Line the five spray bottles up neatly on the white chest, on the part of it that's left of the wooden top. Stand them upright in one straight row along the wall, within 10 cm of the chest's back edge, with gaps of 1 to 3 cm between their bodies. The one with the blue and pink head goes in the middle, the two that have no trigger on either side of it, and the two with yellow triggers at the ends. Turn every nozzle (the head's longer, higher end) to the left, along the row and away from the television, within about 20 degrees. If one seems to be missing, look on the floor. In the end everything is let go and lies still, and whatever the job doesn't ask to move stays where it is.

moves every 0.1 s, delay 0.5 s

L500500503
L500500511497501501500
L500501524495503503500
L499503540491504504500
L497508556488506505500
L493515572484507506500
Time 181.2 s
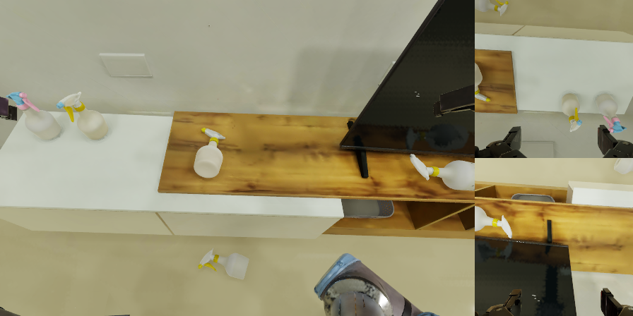C558 R605584330501587549400503497088 L399584323498586551400500497088

L488525587482509506500
L482537598480510505500
L476551604478510504500
L469565606478511503500
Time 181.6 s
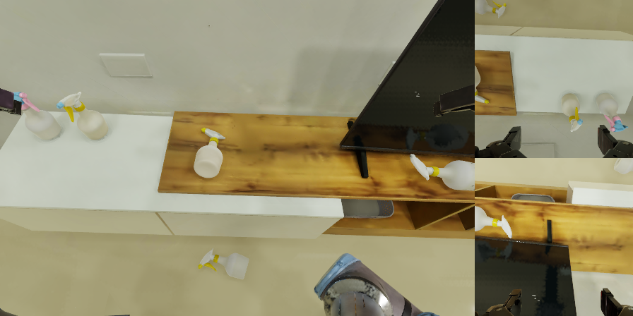C558 R605584330501587549400503497088 L399584328497588548400497499088

L474554581483508501500
L470563578484508500500
L467569573484508499500
L463576571484508498500
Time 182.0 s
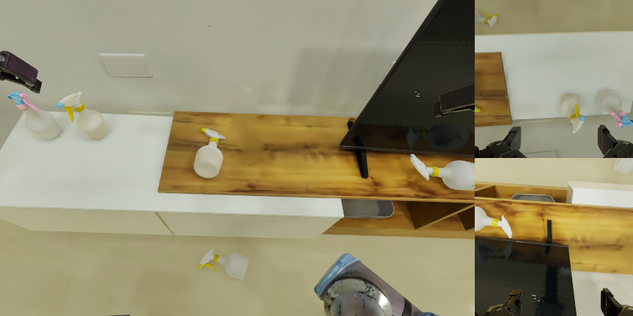C558 R605584330501587549400503497088 L397590350495594533401492508088

L462577565485507497500
L465571554487506497500
L472556539491504498500
L481538525494503498500
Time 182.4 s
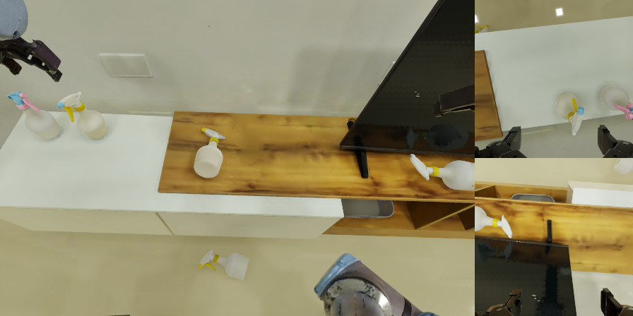C558 R605584330501587549400503497088 L390605371496598518402493516088

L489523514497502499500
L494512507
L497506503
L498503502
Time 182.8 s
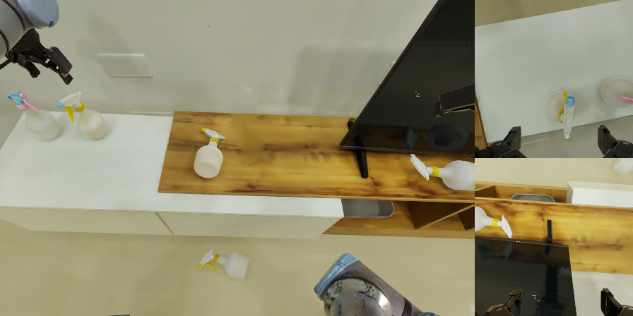C558 R605584330501587549400503497088 L381622386499600506403497523088

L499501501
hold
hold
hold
